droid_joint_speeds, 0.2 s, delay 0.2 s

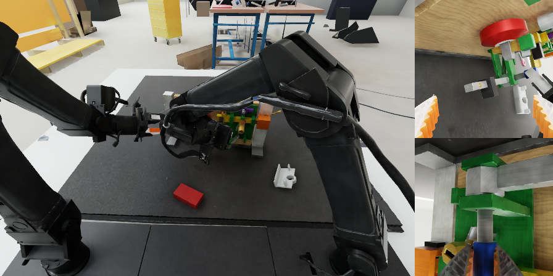R joints 59 124 89 -63 59 -83, 337 -56 119, 65 -56 -51, 63 77 -3, 15. L joints 2 94 35 22 57 -28, 350 145 136, 43 -84 -33, -30 -48 83, 59. Camera -123 -2 487, 76 2 -65, 2 -100 0

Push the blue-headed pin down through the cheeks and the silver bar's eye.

[-0.01, 0.02, -0.11, 0.16, -0.01, -0.02, 0.87, 0.00, 0.00, 0.00, 0.00, 0.00, 0.00, 0.33]
